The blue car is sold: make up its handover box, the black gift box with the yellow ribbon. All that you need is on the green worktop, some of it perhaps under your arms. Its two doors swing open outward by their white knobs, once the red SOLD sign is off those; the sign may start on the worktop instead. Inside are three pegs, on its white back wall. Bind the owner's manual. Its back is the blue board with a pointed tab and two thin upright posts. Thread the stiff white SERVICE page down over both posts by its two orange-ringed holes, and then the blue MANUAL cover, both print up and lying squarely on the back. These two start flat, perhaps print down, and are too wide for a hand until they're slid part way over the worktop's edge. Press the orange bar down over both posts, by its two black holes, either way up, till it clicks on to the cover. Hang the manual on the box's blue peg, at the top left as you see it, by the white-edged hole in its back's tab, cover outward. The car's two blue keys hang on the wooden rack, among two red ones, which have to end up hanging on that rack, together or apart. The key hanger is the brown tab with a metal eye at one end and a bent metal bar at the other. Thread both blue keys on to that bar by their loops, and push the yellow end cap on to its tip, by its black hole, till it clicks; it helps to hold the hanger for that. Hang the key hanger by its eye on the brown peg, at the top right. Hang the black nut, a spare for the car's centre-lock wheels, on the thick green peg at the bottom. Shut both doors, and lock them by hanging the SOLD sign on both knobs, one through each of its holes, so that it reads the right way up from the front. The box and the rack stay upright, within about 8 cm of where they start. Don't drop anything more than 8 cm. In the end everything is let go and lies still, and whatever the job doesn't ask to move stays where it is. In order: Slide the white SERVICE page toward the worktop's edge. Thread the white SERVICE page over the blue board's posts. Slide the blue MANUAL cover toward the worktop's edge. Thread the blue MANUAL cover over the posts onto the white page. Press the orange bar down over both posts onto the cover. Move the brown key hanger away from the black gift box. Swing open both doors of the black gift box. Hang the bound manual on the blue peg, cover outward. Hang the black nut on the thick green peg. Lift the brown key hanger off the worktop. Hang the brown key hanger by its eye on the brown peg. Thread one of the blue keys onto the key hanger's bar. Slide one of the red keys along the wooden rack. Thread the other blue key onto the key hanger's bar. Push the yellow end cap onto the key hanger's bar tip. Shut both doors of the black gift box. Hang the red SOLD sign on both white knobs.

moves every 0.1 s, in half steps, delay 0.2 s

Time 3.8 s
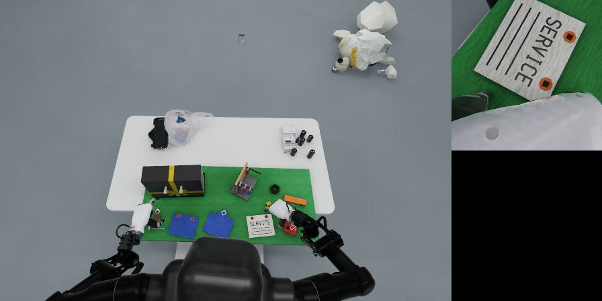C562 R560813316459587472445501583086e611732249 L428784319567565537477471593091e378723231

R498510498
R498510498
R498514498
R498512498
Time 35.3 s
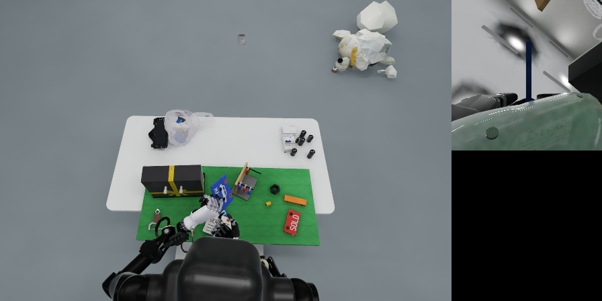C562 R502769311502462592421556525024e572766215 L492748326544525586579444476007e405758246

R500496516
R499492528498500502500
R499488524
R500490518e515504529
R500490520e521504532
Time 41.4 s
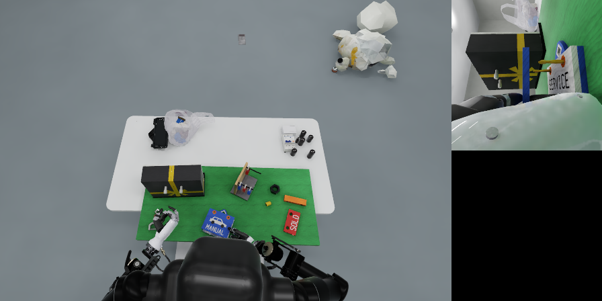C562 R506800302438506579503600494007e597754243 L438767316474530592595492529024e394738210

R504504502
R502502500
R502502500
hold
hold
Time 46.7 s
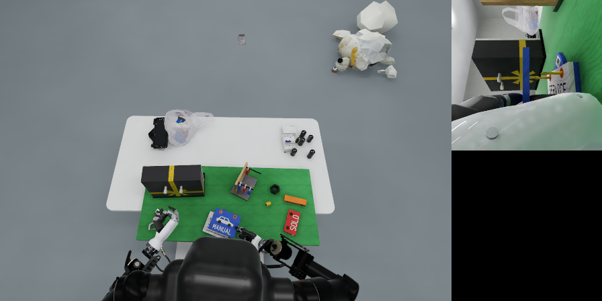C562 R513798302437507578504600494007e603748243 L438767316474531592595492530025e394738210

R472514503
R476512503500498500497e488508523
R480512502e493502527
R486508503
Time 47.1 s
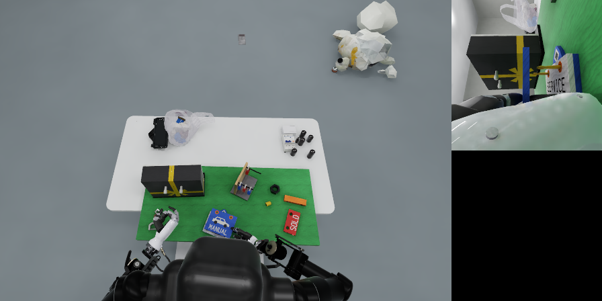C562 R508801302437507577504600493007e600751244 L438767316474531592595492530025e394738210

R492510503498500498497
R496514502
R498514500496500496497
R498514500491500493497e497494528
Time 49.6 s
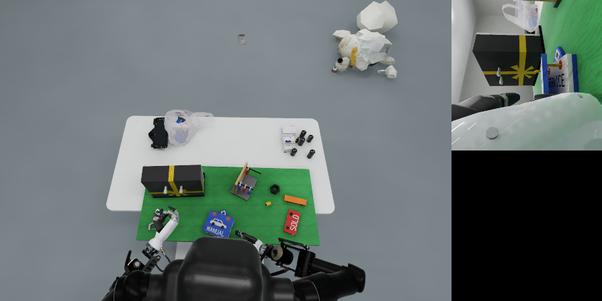C562 R518794301436501577507600504022e609736249 L438767316474531592595492530025e394738210

R586462557554480480516
R585474547551476472511
R587488539547472465507
R590500537544472461500
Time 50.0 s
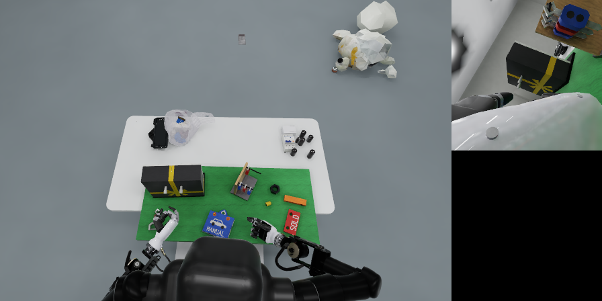C562 R533785312424480562513589544039e614724247 L438767316474531592595492530025e394738210

R599512538540474456500
R603520539537476452500
R609524543533478448500
R615526546531480448500
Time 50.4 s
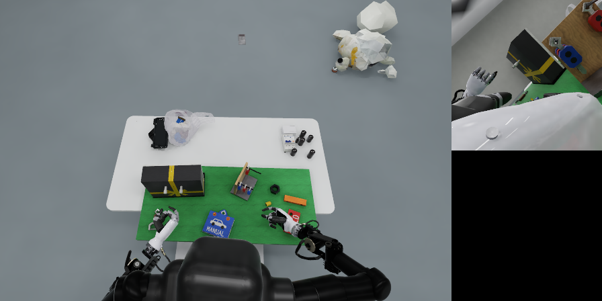C562 R551787319408491539524565572040e615718246 L438767316474531592595492530025e394738210

R618526548529484449500
R616528548527486449500
R611528545525486449500
R609530545523488451500
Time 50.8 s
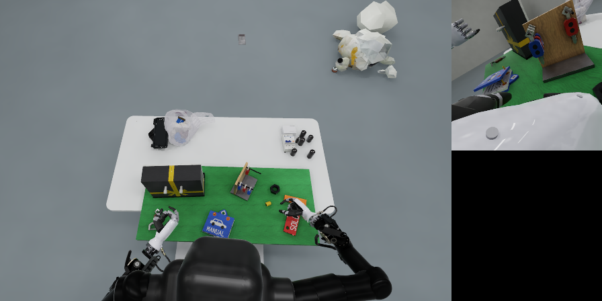C562 R574793327406520527532537587040e615716248 L438767316474531592595492530025e394738210

R609536541521486450500
R608540537520484446500
R593542526517482450500
R576544514512482459500
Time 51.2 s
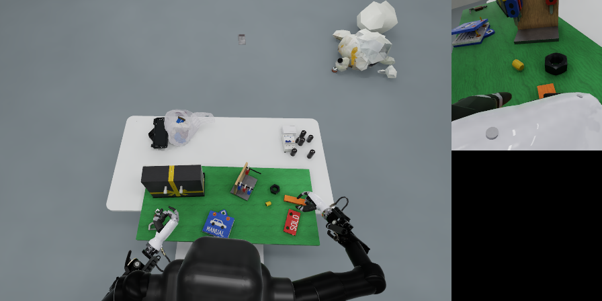C562 R596800335416551521530511595040e614719252 L438767316474531592595492530025e394738210

R539528508506490477500
R511508505503498494500
R500498504
hold
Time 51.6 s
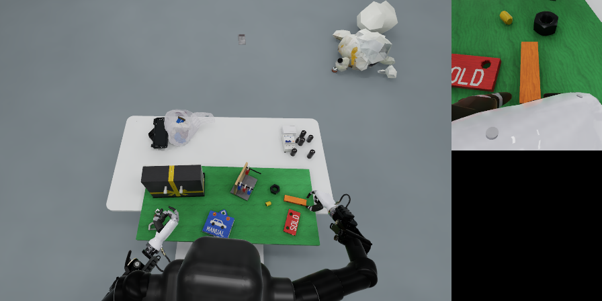C562 R605806336425564517523501597040e612722255 L438767316474531592595492530025e394738210

hold
hold
R498514502
R494524505
R492522501
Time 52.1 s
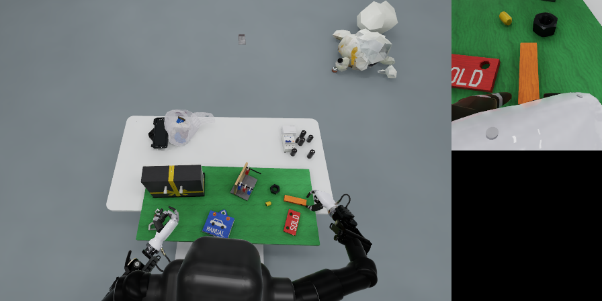C562 R605807337425564518524500597040e612723255 L438767316474531592595492530025e394738210

R494518501
R496518500
R494518501
R496516500
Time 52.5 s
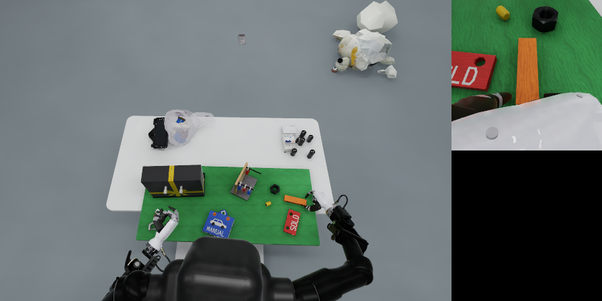C562 R604811337425564518523500597040e611726256 L438767316474531592595492530025e394738210

R498512500
R496512500
R496512500
R498508500498502500460
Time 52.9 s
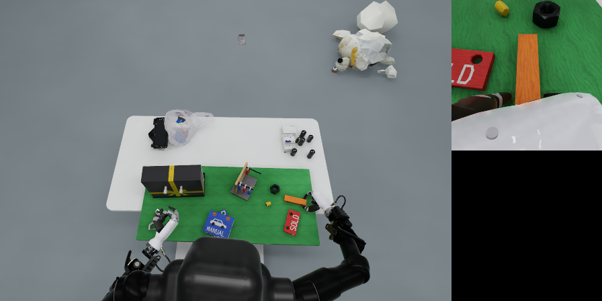C562 R603813337425564518524500597040e610728257 L438767316474531592595492530025e394738210

R500504500500502500460
R500500500500500500476
R498500500500500500476
R498500500500500500476
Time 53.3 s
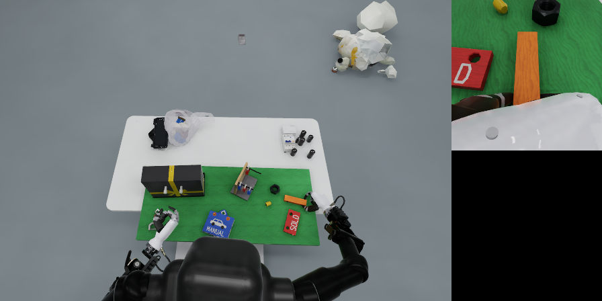C562 R603814337425564518524500597029e610728257 L438767316474531592595492530025e394738211

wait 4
R500480500 L518508498506512517500
R500460500 L538514496510522535500
R504446502 L544520497515528547500
R502446504 L546522497520530554500
R464454498507480493490 L542524498524530558500
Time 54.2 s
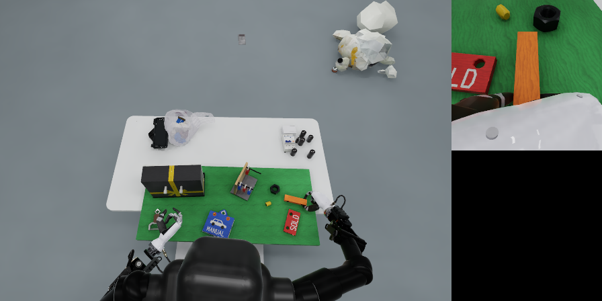C562 R603809337425564518524501597029e611724256 L445770315482520596598511516025e392738214

R423462490513458489490 L540522498526530556500
R393464481515448488490 L534522498528530555500
R389462480513448489490 L530520501532530555500
R387462476511450489490 L528520503534528553500
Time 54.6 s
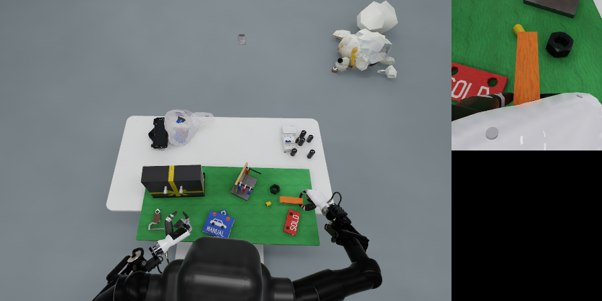C562 R590801335428569505500493600029e613718254 L454775313501498600587549501025e389739221

R389462474511452489490 L529518505535528551500
R388464472511454487490 L527514505539528550500
R388464472510456485490 L527512507541530548500
R384464472510458481490 L529512507541530546500
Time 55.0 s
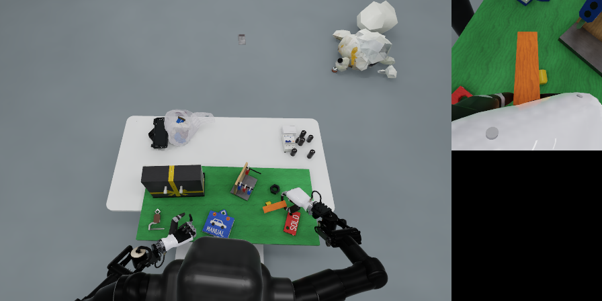C562 R566794329437576485464488592029e613714255 L460780312527477594563578501025e387740228

R383464474512460481490 L529508509543530544500
R377464479516462482490 L531506509545530542500
R378466485520466482490e480524542 L531504511547530541500e504510534
R374466489523468486490e471532551 L535502508548532539500
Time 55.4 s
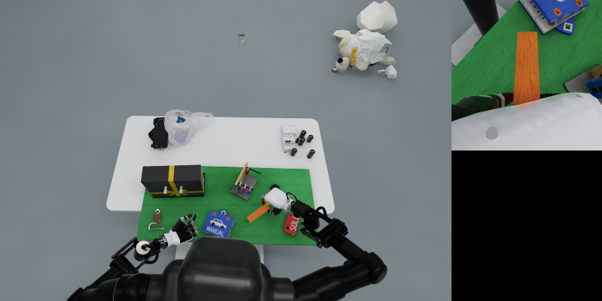C562 R544788323454586477438488577029e611714260 L467783312556465575536592516025e386741235

R373466493523470492490 L541504506546532537500
R373470495522470496490 L541502508548534535500
R373472495522472500490 L541500510548534535500
R392478491518478502490 L543502508548534535500
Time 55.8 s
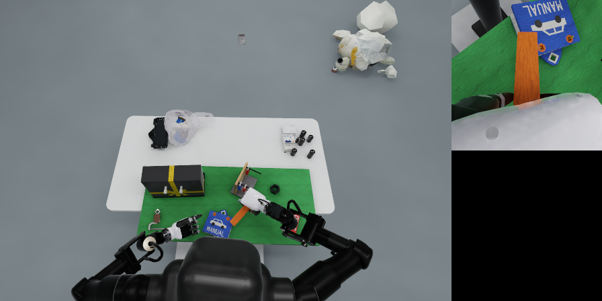C562 R519782322466593483422483560029e605719271 L475785312582464545517590541025e387742243

R410484489515480504490 L545502507548534535500
R451492493506488503490 L539502510544530532500
R484498500 L535500512537526528500
L519500508520514516500
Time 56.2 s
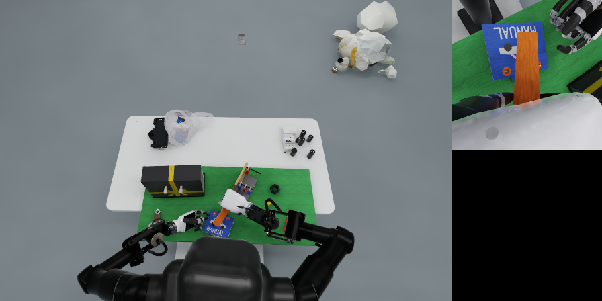C562 R502779320466593488415475547029e598723279 L483787313597478513508575566025e389743252

L507494507506504503500
hold
hold
hold
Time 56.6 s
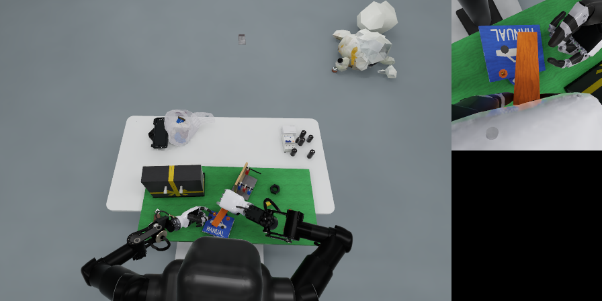C562 R502779321466593488415475547029e597724280 L485787314598483506508569572025e391743256

hold
L516498498501498506500
L528496497501496510500
L528490497501498506500
L522492500
L520494500
L520494500
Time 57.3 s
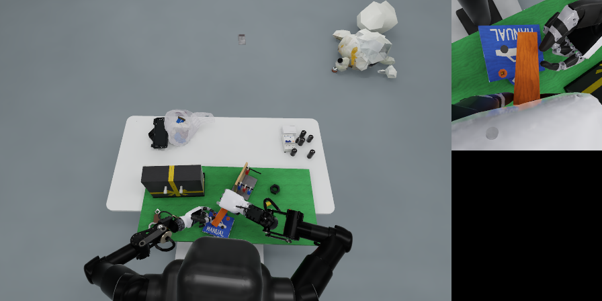C562 R502779321466593488415475547029e597724280 L490786314599489508502570572025e392745258

L518496500
L514498501502500502500
L512498501
L508498501
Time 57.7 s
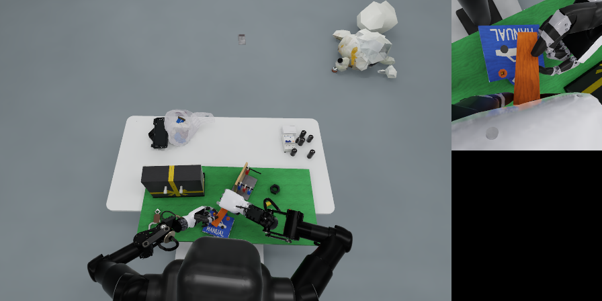C562 R502779321466593488415475547029e597724280 L493786314599489508502569572025e394746259

L508498501
L510500501
L508500501
L504500500500500500472
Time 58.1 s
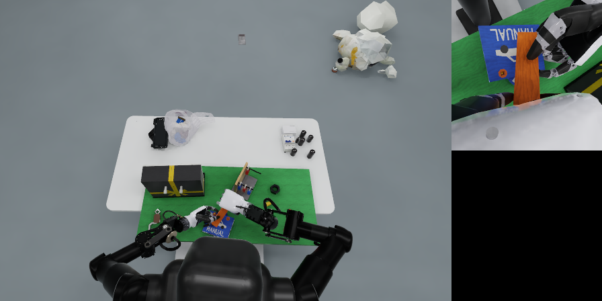C562 R502779321466593488415475547029e597724280 L495785314599489507502569573025e395746260

L500500500500500500472
L500500500500500500487
L500500500500500500487
L500500500500500500487
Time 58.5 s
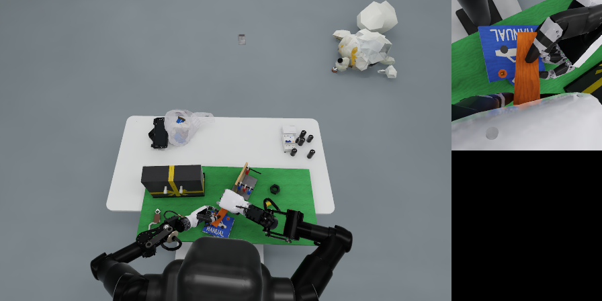C562 R502779321466593488415475547029e597724280 L495785314599489507502569572017e395747260

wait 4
R500500500500502500519
R500500500500502500519
R500500500500500500515
R500500498500500500505
hold
hold
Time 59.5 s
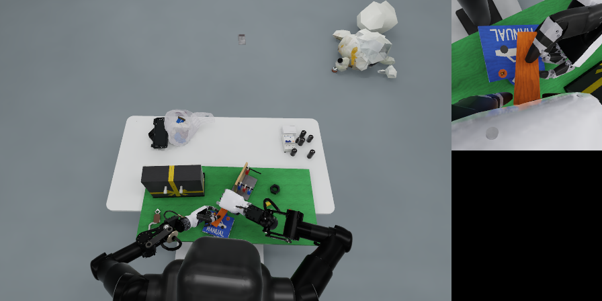C562 R502779321466593488416475548037e597724280 L495785314599489507502569572017e395747260

hold
R508480501
R515458504
R519446510
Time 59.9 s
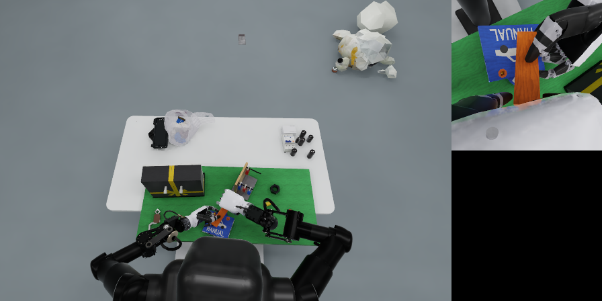C562 R502778320466593488416476548038e597723279 L495785314599489507502569572017e395747260

R519444508
R513466507
R504488504
hold
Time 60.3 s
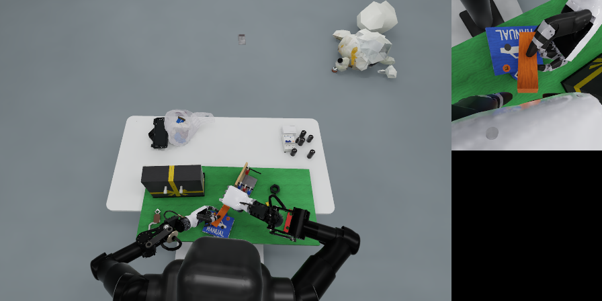C562 R506768322466593489416475548038e600718278 L495785314599489507502569572017e395747260

hold
R547512505495494492500 L502506502513508511490
R591524508492490485500 L502510504526518521490
R623514521492500485500 L501512510535526528490
R625500519493504491500 L499514510542530532490
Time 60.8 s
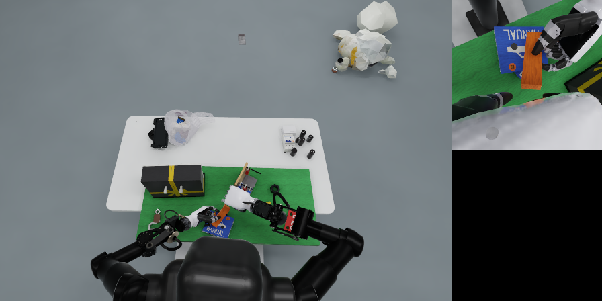C562 R514771322472595484412481544038e604715273 L496786314600496500502562578017e396746263

R627484519498506498500 L499514512546532533490
R626476515500508502500 L501514512548532535490
R617470508500510504500 L501512514548532537490
R607466501503510508500 L503512514548534535490
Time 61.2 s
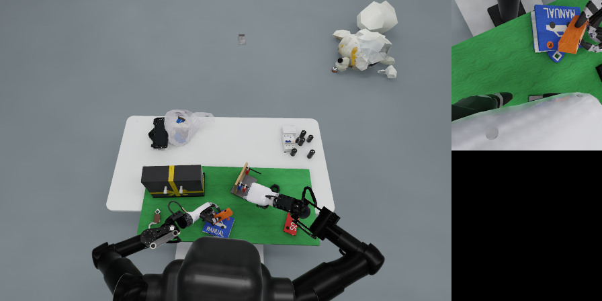C562 R538768324473595481413484546038e611707261 L496791314595524480510536593017e397742270

R562480499503506506500 L505510514546534533490
R526496503 L505512512544532534490
L505508512541528530490
L505508510539526528490
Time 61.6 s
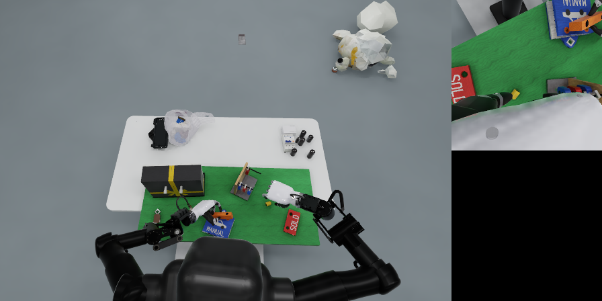C562 R551764324470594483415481549038e614703252 L496794316578555472528509596017e399738278

L505508508535524526490e519482530
L507508507533524523490
L507500509519514512490
L503498506504502504490
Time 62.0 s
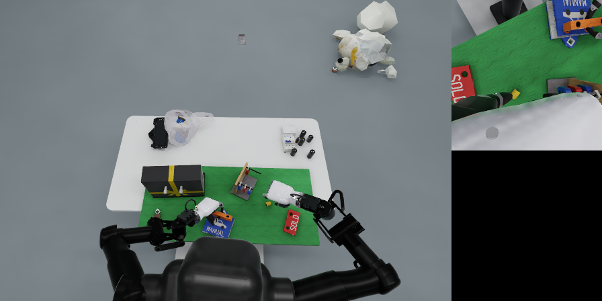C562 R551764324469594484415481550038e614703252 L497797317561576476545492589017e402735283

hold
hold
hold
hold
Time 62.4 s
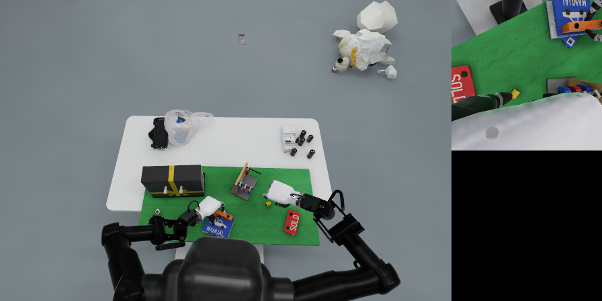C562 R551764324469594484415481550038e614703252 L497796318559577477546491588017e403735284

L500504504501496494490
L501508506503490488490
L498518502501492492490
L500520498
L500518498
L500518498
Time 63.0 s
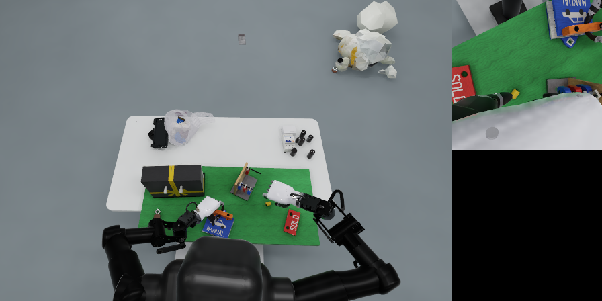C562 R551764324469594484415481550038e614703252 L497799319564574481542487590017e403737282

L498528496e504520485
L495534494e504522483
L495532490
L500520496
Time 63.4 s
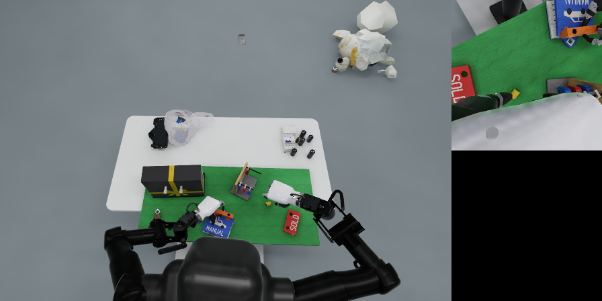C562 R551764324469594484415481550038e614703252 L497802319564574481542487590017e404739281

L500516498
L500514498
L500510498
L500512498
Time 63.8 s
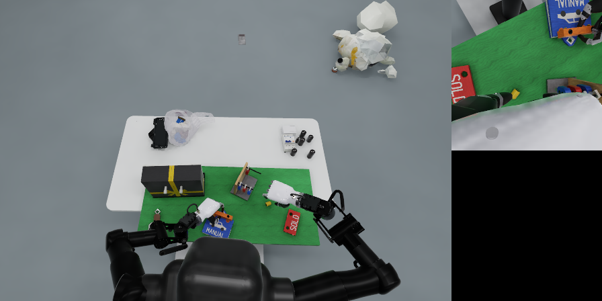C562 R551764324469594484415481550038e614703252 L497805319564574481542487590017e405741280

L498514498
L498516496e501514488
L495514494e499512488
L493514493
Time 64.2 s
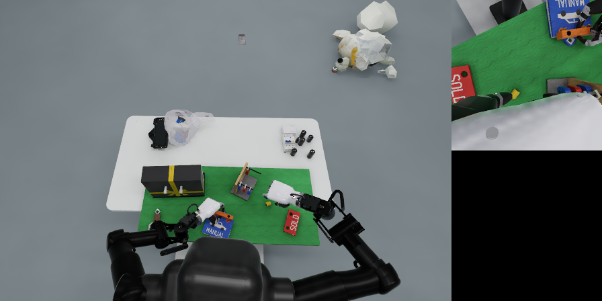C562 R551764324469594484415481550038e614703252 L498805320565574482542485590017e405742279

L493514493
L493514493
L493514493
L493514493
L493514493
L493514493
L493514493
L493514493
L493514493
L493514493
L493514493
L493518493
L493522493
L493522493
L491522491
